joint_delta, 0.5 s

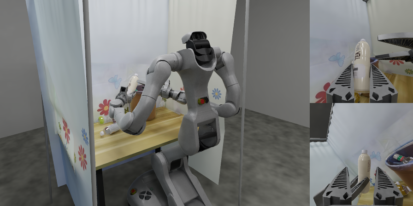R joints -103 -2 -17 -131 33 -11 13, 345 47 366, 85 51 15, 48 -61 -63, 109. L joints 93 36 -2 -113 -26 -8 -32, 388 113 318, 71 -70 2, -69 -70 -17, 64. Base. Camera -1076 865 820, 78 -52 -34, -55 -83 0

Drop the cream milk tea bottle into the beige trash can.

R500502500502497500500501 L499493494497504502495476 B500500500
